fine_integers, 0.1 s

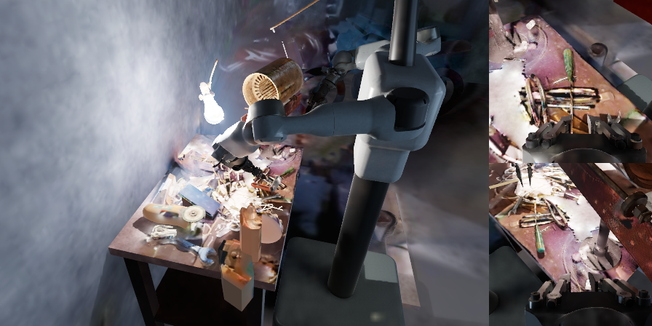R 272 -431 213, 41 47 -79, 73 -68 -3, 28. L 416 -49 85, -41 -53 -74, -81 58 3, 24. Camera 210 1049 925, 21 -80 -57, -97 -25 0
27198,-43129,21345,-25073,-10757,-8512,2780,41562,-4859,8498,11296,-21646,3961,2429

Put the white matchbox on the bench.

27982,-46000,28054,-24234,-11859,-8629,3892,41555,-4843,8478,11294,-21624,3977,2422
